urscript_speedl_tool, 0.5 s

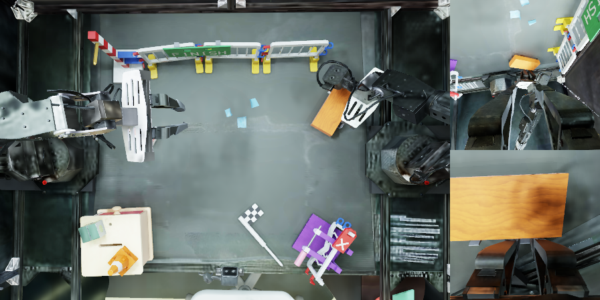R 332 824 129, 10 99 -5, 56 -1 83, 11. L -97 571 75, 57 82 10, -3 -11 99, 19. Camera 853, -3 100 2, 100 3 0

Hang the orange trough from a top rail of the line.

speedl(in_tool([0.013, -0.082, -0.038, 0.33, -0.26, 0.05]), a=5) # right
rq_move(255) # right
speedl(in_tool([0.005, -0.042, 0.018, -0.02, 0.21, 0.38]), a=5) # left
rq_move(174) # left
